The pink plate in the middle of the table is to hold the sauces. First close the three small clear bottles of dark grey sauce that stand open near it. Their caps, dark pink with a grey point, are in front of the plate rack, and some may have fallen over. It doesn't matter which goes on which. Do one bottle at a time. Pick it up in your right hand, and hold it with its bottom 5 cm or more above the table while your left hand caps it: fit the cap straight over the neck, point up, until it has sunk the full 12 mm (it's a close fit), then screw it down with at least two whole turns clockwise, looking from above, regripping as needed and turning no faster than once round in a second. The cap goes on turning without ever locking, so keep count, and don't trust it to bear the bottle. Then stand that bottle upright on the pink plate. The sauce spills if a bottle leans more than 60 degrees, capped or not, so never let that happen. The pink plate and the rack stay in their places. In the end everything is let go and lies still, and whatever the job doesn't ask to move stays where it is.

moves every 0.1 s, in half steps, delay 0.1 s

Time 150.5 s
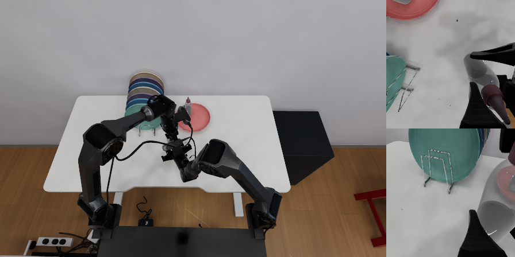C558 R470731369460540582590498545037 L472712369499600499553500415034

R502504501 L496492495497350496500
L496492495497350496500
L497492496499350497500
L497492496499350497500
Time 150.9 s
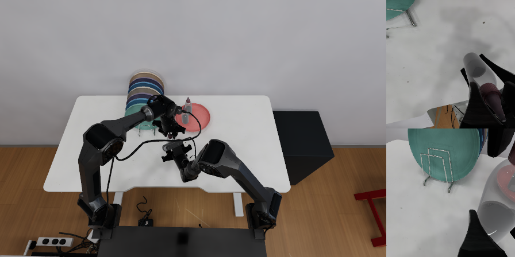C558 R470732369460541582590498545037 L471712368500600500598500482034

L497490496499352497500
L495490497499400497500
L495492497499446497500
L496492498499484497500
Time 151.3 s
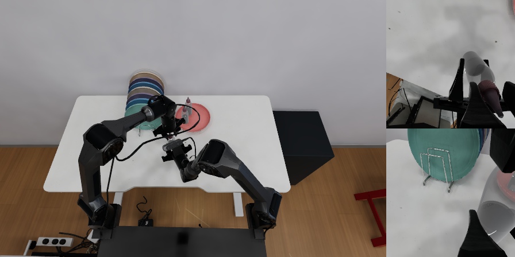C558 R470732369460541582590498544037 L472712368500600500586500551034

L496492498
L494492499
L496492500
L496492500
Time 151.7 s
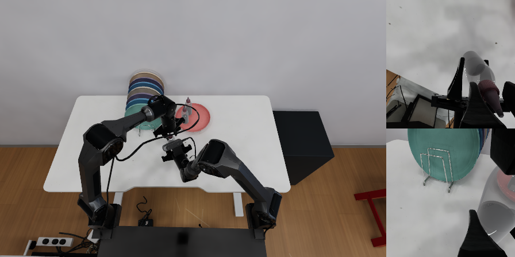C558 R470732369460541582590498544037 L472712367500600500584500554034

L496494500
L494496499
L496500498
hold
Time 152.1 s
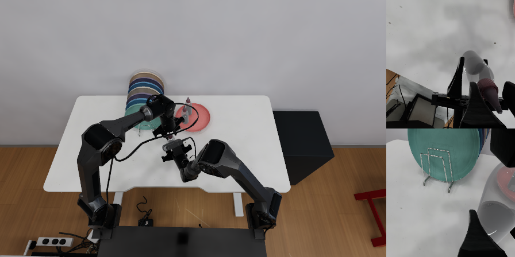C558 R470732369460541582590498544037 L471711367501600500584499554034

hold
hold
L498500499500500500476
L498500499500500500476
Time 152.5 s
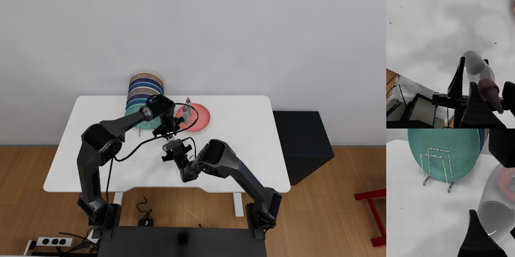C558 R470732369460541582590498544037 L471711367501600500584499554028

L498506499500500500488
L500510500502500501490
L500510500502546501490
L502508501502594501490
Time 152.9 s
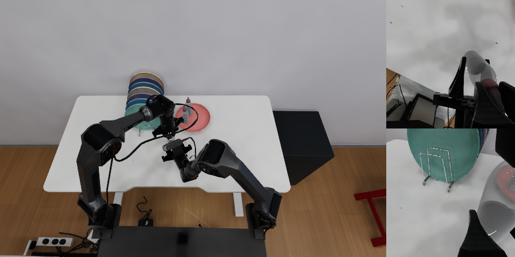C558 R470732369460541582590498544037 L471711367501600500585499553021

R500496500 L502506501504632502490
R500496500 L500506500504646502490
R500496500 L500506500504648502490
R502496501 L499504502504650502490
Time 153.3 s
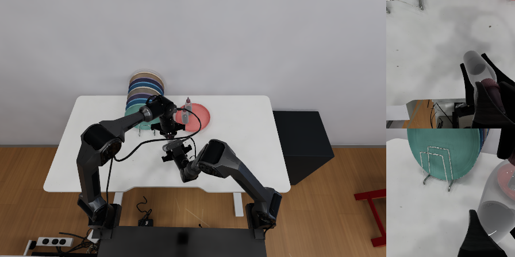C558 R470733369460542582590498544037 L471712367501600499599499488021

R501496503 L501504503504648502490
R500496500 L500504500504648502490
R500496500 L501504503502648501490
R500496500 L501504503502648501490
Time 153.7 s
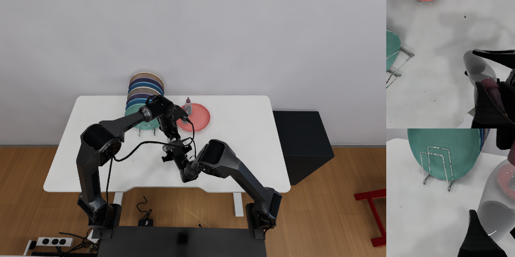C558 R470733369460541582590498544037 L471712368500600499558499419021

L501504503502648501490
L501504503504648502490
L501504503504648502490
L501506503502648501490
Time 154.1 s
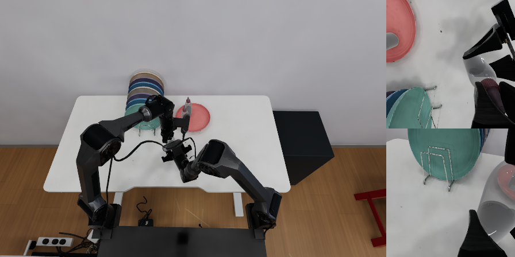C558 R470732369460541582590498545037 L471712368500600499479499402021

L501506503501648503490
L501506503503648504490
L501502503501600503514
L501498503501554503514
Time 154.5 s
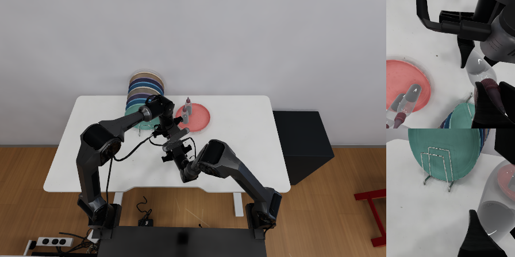C558 R470732369460541582590498545037 L472711368500600500415500448023

L503498504499470502510
R501504498 L503500504498410499500
R501506498 L503500504498370499500
R501506498 L503502504498356499500
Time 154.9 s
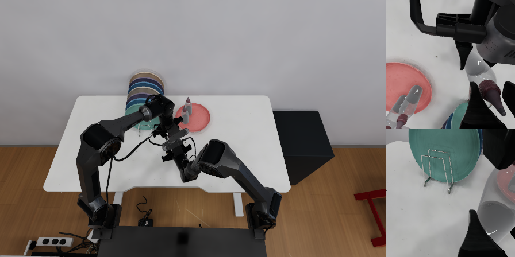C558 R470731369460540582590498544037 L472711368500600499423499436034

R501506498 L503502504498352499500
R501506498 L503502504498352499500
R501506498 L501502503498352499500
R501504498 L501502503498352499500
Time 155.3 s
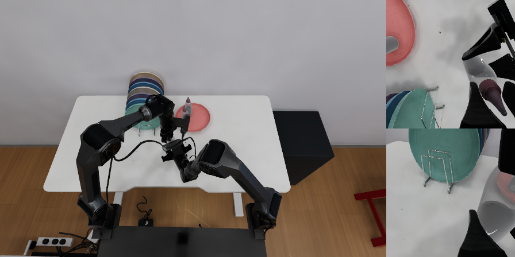C558 R470731369460540582590498544037 L471711368500600499494499400034

R501504498 L501502503498352499500
R501504498 L501502503498352499500
L502502501498352499500
L502502501498352499500
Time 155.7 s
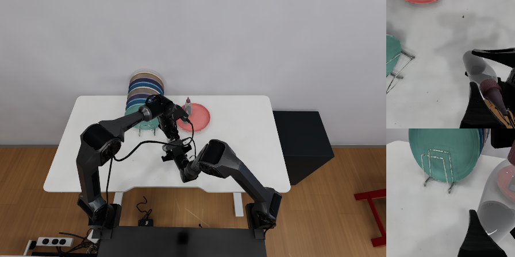C558 R470732369460540582590498544037 L470711368500600499570499429034

L504502502498352499500
L504500502500352500500
L504500502500352500500
L504500502500352500500
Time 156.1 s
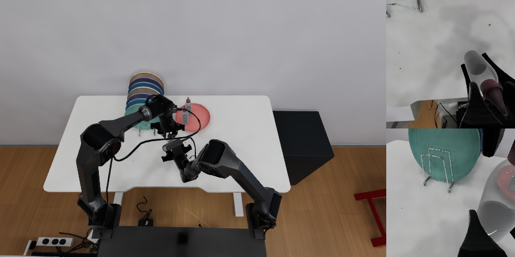C558 R470732369460541582590498545037 L470711367501600499600499504034

L504500500498354499500
L506500501498354499500
L506500501500402500500
L505500503502448501500
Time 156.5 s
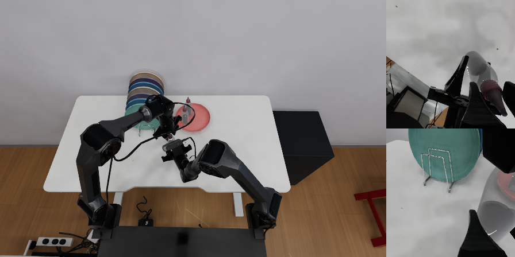C558 R470732369460541582590498545037 L470711367501600499566500575034

L505500503502484501500
L507500504
L507500504
L507500504
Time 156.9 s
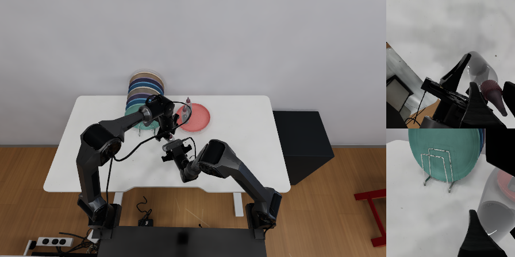C558 R470732369460541582590498545037 L471711367501600500554500584034

L505502503
hold
hold
hold
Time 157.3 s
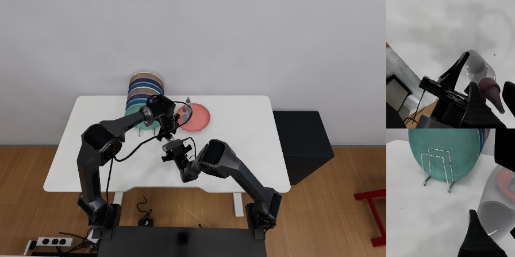C558 R470732369460541582590498545037 L472711367501600500554500584034

hold
hold
hold
L498500499500500500476
L499500497500500500476
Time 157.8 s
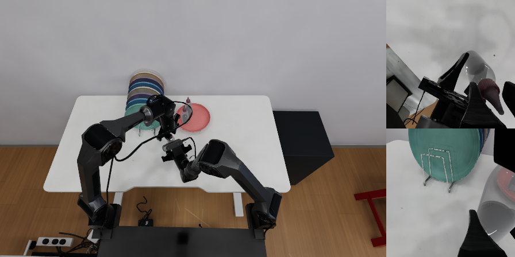C558 R470732369460541582590498544037 L471711367500600500554500584028

L498506499500500500488
L498510499501500498490
L498510499501548498490
L498510499502596501490
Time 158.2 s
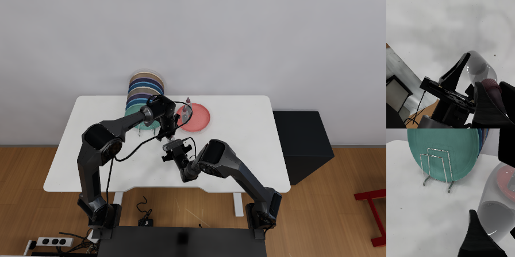C558 R470732369460541582590498544037 L471711367500600500556500583021

L496506498502634501490
R499496502 L496506498502646501490
R498496504 L498506499502648501490
R498496504 L498504499502648501490
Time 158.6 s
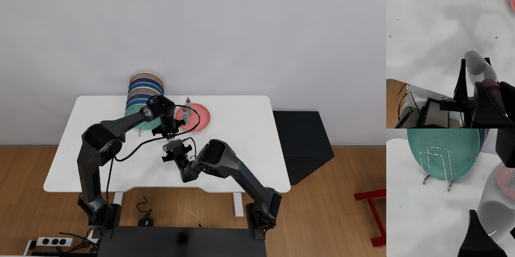C558 R471733369460542582590498544037 L471712367500600499596500529021

R498496504 L498504499502648501490
R497496501 L496504498502648501490
R497496501 L496504498502648501490
R499496502 L496504498502648501490
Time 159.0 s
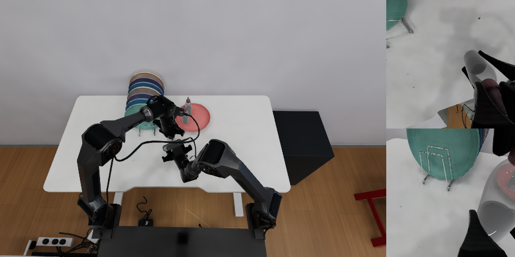C558 R471733369461542582590498544037 L471712368500600499586500449021

R499496502 L496504498500648500490
R499496502 L496504498500648500490
R497496501 L498504499500648500490
R497496501 L497504501500648500490
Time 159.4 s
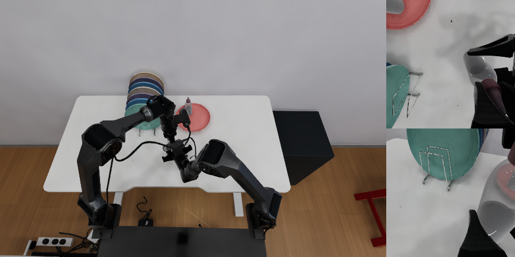C558 R471733369461542582590498544037 L471712368499600499520499402021

R499496502 L497504501500648500490
R499496502 L497504501500648500490
L497504501500648500490
L498504499500648500490
